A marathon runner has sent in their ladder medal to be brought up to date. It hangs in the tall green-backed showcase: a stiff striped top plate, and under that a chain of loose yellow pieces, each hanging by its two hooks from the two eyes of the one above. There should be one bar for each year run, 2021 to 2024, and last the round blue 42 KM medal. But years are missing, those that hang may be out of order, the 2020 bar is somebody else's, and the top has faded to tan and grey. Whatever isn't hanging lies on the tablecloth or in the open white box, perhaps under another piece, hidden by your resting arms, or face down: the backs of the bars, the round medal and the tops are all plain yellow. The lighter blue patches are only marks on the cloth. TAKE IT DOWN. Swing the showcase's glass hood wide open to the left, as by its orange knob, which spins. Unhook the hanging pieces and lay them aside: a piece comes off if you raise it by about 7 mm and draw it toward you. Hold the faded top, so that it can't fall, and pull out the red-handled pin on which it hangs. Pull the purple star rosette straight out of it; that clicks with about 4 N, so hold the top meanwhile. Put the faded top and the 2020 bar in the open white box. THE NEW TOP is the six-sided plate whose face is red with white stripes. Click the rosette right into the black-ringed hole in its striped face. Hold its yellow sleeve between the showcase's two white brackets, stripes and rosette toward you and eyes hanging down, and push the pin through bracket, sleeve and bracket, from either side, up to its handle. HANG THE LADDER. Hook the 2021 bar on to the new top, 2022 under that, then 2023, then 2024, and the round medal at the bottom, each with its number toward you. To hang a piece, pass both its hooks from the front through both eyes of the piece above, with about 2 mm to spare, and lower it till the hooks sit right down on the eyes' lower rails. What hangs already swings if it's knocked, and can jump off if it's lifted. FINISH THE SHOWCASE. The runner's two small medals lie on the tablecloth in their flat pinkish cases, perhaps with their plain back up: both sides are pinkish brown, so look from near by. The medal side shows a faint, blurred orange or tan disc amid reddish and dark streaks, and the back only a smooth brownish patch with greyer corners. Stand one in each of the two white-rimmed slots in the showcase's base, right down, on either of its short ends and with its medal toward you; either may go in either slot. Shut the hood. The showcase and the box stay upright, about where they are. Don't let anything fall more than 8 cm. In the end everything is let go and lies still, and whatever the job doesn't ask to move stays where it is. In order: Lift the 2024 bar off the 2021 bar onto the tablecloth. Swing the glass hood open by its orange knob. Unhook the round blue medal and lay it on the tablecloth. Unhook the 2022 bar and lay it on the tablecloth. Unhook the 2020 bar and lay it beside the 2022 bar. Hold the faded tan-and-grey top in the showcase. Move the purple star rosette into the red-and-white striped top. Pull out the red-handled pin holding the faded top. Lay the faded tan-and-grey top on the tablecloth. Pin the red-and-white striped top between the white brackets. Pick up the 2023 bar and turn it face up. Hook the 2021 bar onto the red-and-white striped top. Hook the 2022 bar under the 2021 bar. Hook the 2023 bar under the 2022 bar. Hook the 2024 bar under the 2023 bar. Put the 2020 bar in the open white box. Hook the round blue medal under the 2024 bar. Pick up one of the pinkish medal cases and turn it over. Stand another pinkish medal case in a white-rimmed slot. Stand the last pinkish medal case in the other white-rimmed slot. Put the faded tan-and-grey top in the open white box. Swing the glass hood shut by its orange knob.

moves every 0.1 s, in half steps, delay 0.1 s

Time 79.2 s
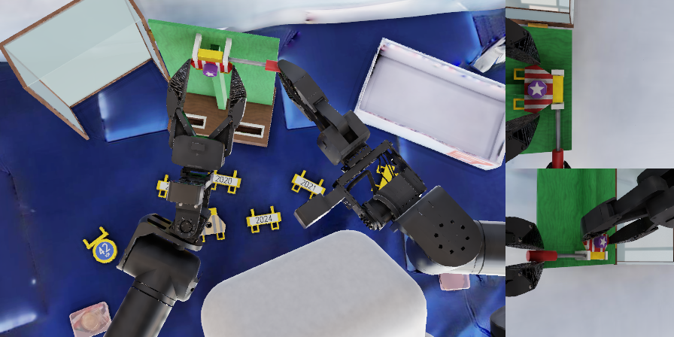C580 R509705324438501579499400500015e625688246 L483711330515470594599501485066e437720193

hold
R496500501
R492500501
R490500503
R488500502
R488500502
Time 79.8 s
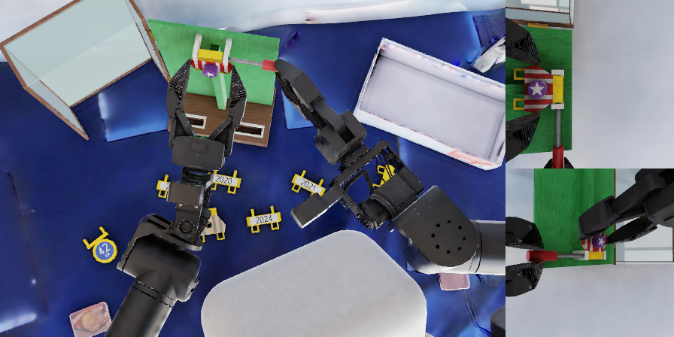C580 R507705325438501579499400500015e624689246 L483711330515470594599501485066e437720193

R488500502
R486500502
R481500504
R488500502
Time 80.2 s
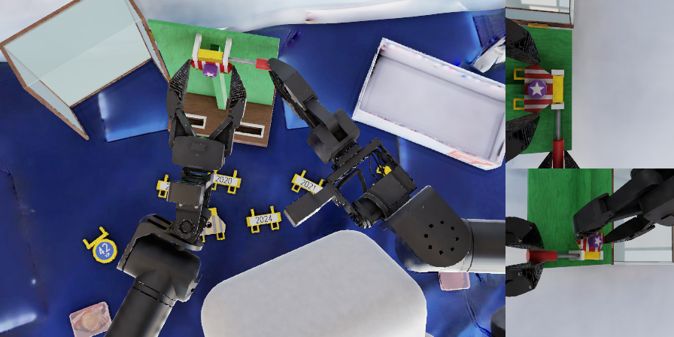C580 R505705325438501579499400500015e622691247 L483711330515470594599501485066e437720193

R492500501
R490500501
R488500502
R488500502
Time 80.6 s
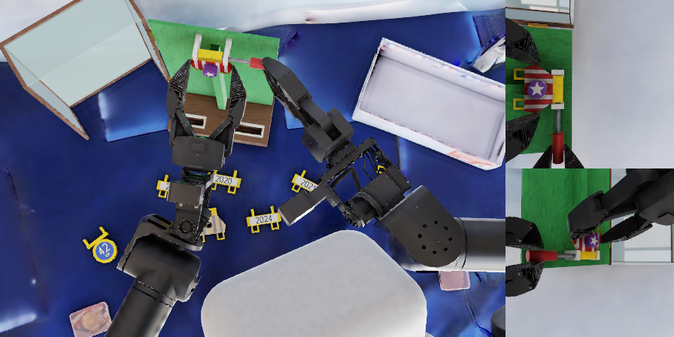C580 R503705325438501579499400500015e620692248 L483711330515470594599501485066e437720193

R488500502
R488500502
R494500501
hold
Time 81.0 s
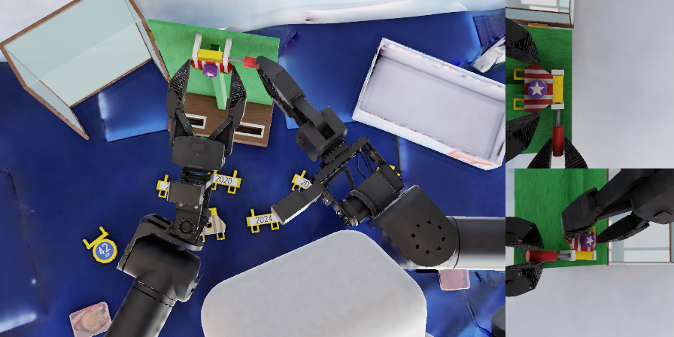C580 R501705326438501579499400500015e619694249 L483711330515470594599501485066e437720193

hold
hold
R494500501500500500508 L502500500500500500516
R490500503 L502500500500500500516
R490500503 L500500500500500500513
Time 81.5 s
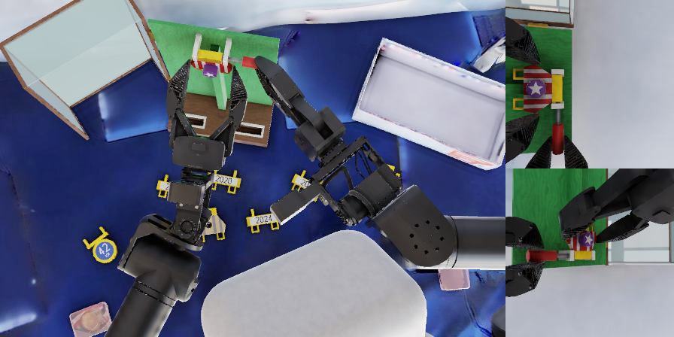C580 R500705326438501579499400500015e618694249 L483711330515470594599501485071e437720193

R490498503 L498500500500500500506
R490498503 Le485498508
R488498502 Le485496508
R490500503
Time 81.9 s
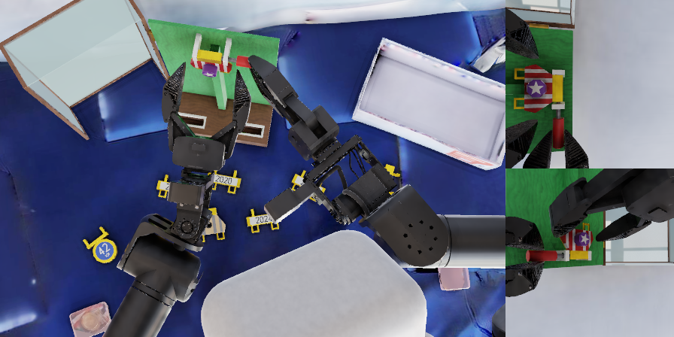C580 R498705326438501579499400501015e616695250 L483711330514471594599501485080e437720193

R490498503
R494498503
R492498503
R492500503
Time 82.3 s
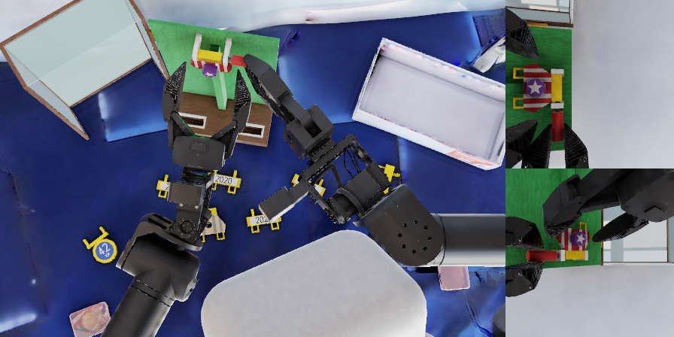C580 R496705327438501579499400501015e614696251 L483711330515470594599501485080e436719194

R494500501
hold
hold
hold
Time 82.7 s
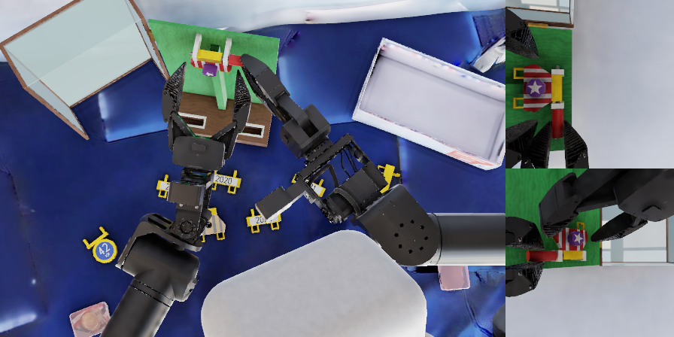C580 R495705327438501579499400500015e613697252 L483711330515470594599501485080e436719194

hold
R500498502500502500514
R500498502500502500514
R498500500500500500511
hold
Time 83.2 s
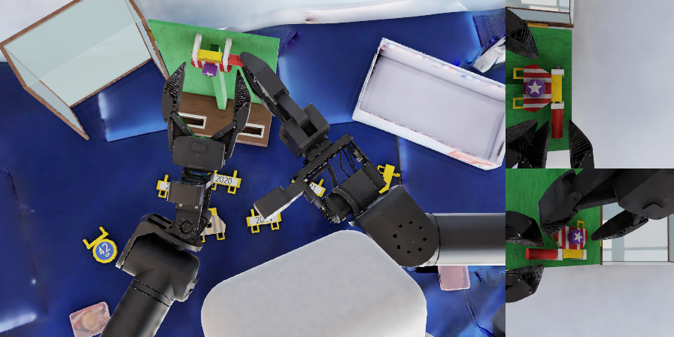C580 R495704327439501579499400500026e613697252 L483711330515470594599501485080e435719194

hold
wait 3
R515500480 L497506477
R529500461 L494514455
R554522440493498491500 L491542442485502504500
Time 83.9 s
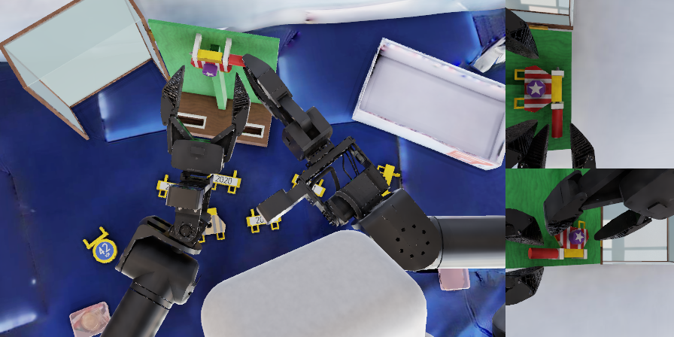C580 R497704325439501579499400500028e615696250 L483712327515470594599501485080e434719192

R573540431488498482500 L490562438473504509500
R579576452476498465500 L500576472454504516500
R574604473466496449500 L513586508437506520500
R575600483467494445500 L530574506437508520500
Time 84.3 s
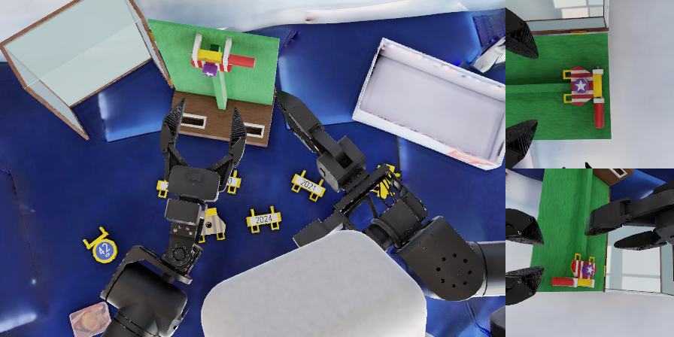C580 R511717314440524576479403513028e627686244 L482729319518500598598505482080e428715183

R577596482468492448500 L543578491439510520500e522518535
R579592478466488449500 L560582473439512518500e552530549
R584590476466488451500 L571578463441510517500
R591580479468486452500e519458494 L580566456446510515500
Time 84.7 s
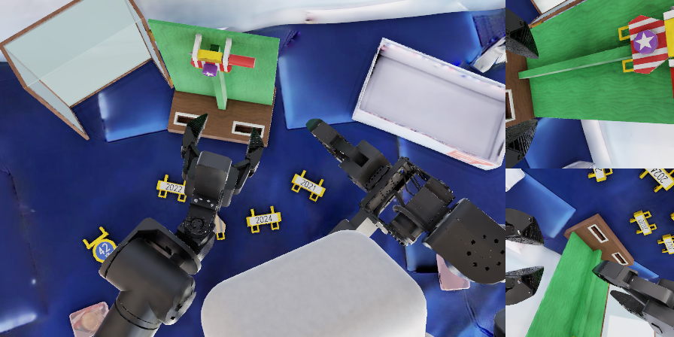C580 R527740308452564559442426534028e634673244 L491750315521549585595509471080e433718191

R592582473466484451500 L589560449448512514500
R598576476464484453500 L592554443452510512500
R597572470461482455500 L597552438454510510500
R600564474461482459500 L603548432455510508500e568490583
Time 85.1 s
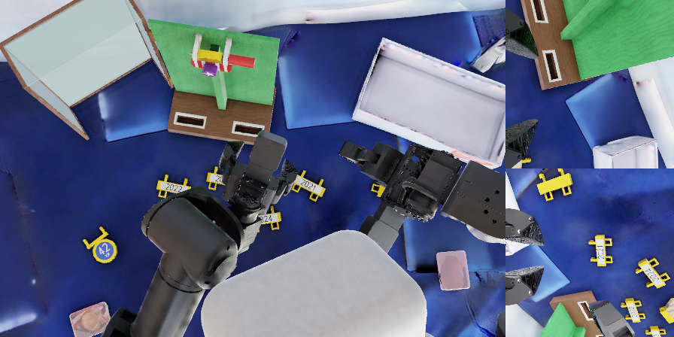C580 R546758299474592531416463540028e636668245 L507764303518579559592507462080e453722205

R595562470459480460500 L599544432455512508500e514480615
R577544482470486470500 L570540442458508513500e487476619
R552532486478490479500 L563534448462504513500e490472612
R525516491487494488500 L535528460472502513500e492478580
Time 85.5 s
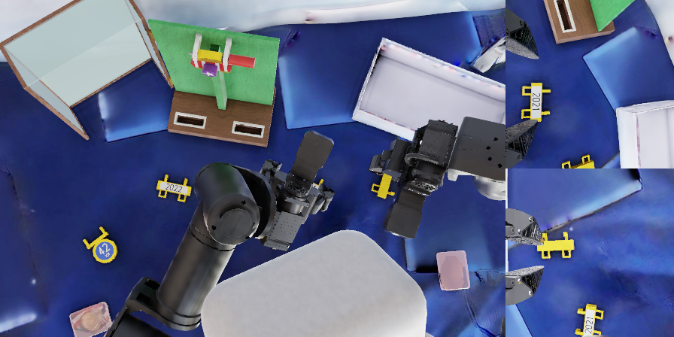C580 R564770292497600504406496534028e633669250 L524770292520590540589500455080e460720217

R504504499 L505522480484502512500e494486544
L496510498495502505500
hold
hold
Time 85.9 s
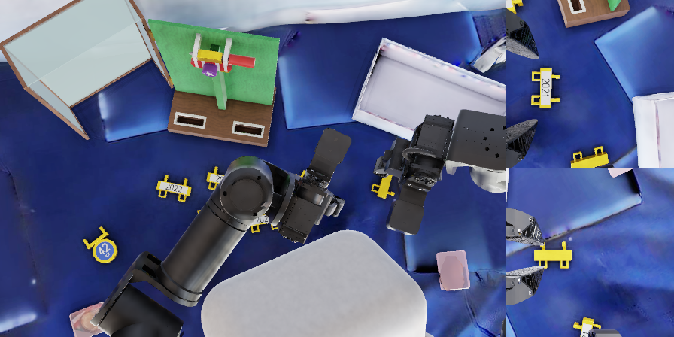C580 R566771292500600500405500532028e632670251 L526774289515594530589500454080e459718227

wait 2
R500526500500500500505 L505522507
R500552502 L508546515500500498500
R500558498500498502500 L503552510
R501550496 L498548504e465490524
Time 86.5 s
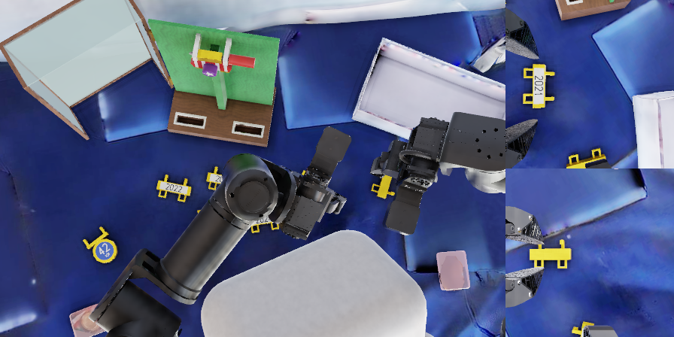C580 R566777292500600501405499532032e631672252 L528779290517594530589499454080e458717228

R504536499 L500536500e464490526
R502526498 L492528501
R500514500 L496514499
R498506498 L498506498
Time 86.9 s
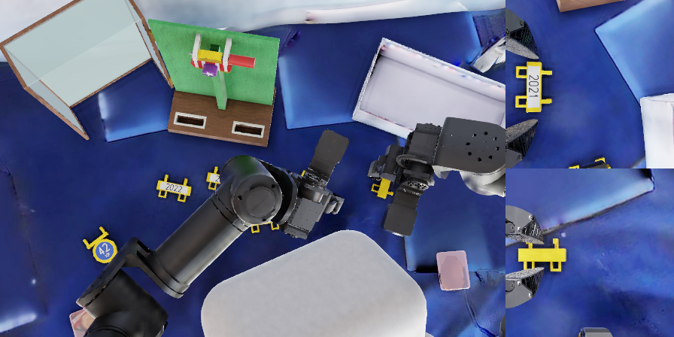C580 R566784292499600500405499531032e629675252 L528785291516594530589499454080e454716231

hold
hold
hold
R500502500500500500475 L498502500500498500476
R500500500500500500475 L498502500500498500476
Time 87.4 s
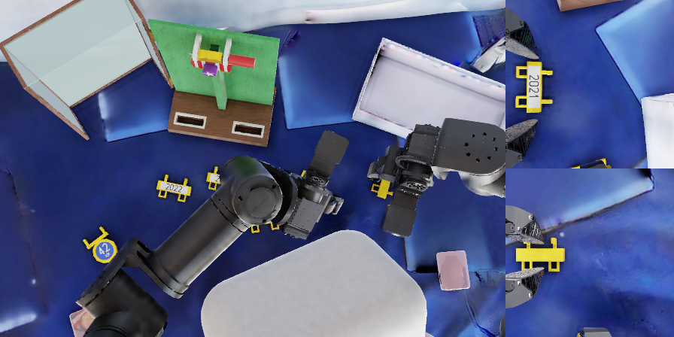C580 R566784292499600500405499531029e629675253 L528786291516594530589499454079e453716231

R500500500500500500482 L498502500500500500480
R500500500500500500491 L498500500500500500490
R500500500500500500491 L498500500500500500490
R500500500500500500491 L500500500500500500490
